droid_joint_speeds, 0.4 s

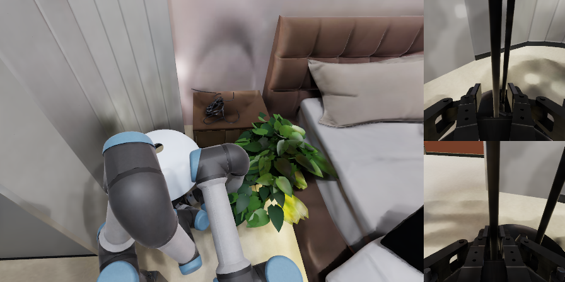R joints -167 -22 110 -161 -23 -108, 385 211 59, -32 87 -37, 94 34 0, 12. L joints -249 -67 149 -132 -44 -139, 359 194 221, 51 68 -52, 80 -60 -1, 36. Camera -105 -23 1187, 68 -3 -73, -4 -100 0

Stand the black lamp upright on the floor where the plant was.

[0.08, 0.02, -0.05, -0.14, 0.02, 0.20, 1.00, 0.00, -0.02, 0.02, 0.05, 0.01, -0.01, 0.58]
